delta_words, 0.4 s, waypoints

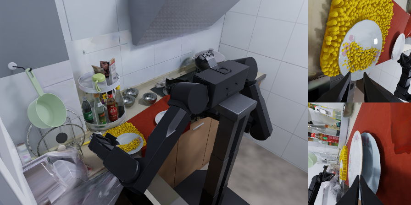R 187 843 1079, -95 31 9, 33 92 22, 2. L -199 813 781, 40 71 59, 44 -71 55, 21. Camera 890, 0 56 83, 100 0 0

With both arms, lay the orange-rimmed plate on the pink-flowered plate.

R right 0 tipaway 0 close 2 L left 12 down 16 near 13 tipnear 1 ccw 1 tipright 1 open 1
